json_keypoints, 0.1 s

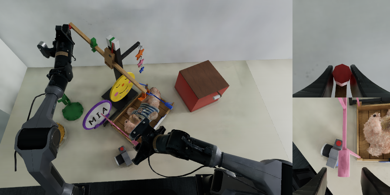R 154 4 246, 24 46 -85, 72 -68 -17, 40. L 616 290 401, 99 2 12, -12 -12 99, 18. Camera -3 4 895, 48 -5 -88, -7 -100 2
{"right": {"points": [125.4, -51.6, 348.8, 132.6, 24.1, 251.2, 175.4, -16.5, 241.2]}, "left": {"points": [496.8, 287.9, 387.2, 613.7, 287.4, 420.3, 618.1, 292.1, 382.6]}}

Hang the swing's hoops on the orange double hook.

{"right": {"points": [127.3, -45.6, 336.7, 134.4, 29.9, 239.0, 177.4, -11.0, 229.0]}, "left": {"points": [496.8, 287.9, 387.1, 614.7, 288.5, 411.3, 617.1, 290.9, 391.5]}}
